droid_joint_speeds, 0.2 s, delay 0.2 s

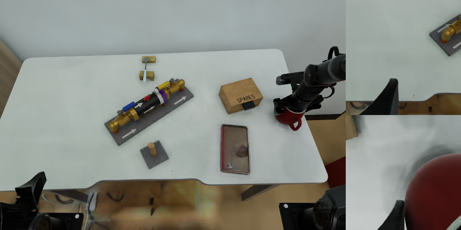R joints -15 128 -65 -11 23 -9, 363 -406 52, 9 -8 -99, 6 -99 8, 91. L joints 2 -2 -28 0 72 1, 82 306 339, 76 2 -65, 1 -100 -2, 100. Camera -10 0 728, 48 2 -87, -3 -100 -3

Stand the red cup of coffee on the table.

[0.00, 0.03, -0.02, -0.03, 0.00, 0.00, 0.50, 0.00, 0.00, 0.00, 0.00, 0.00, 0.00, 0.00]
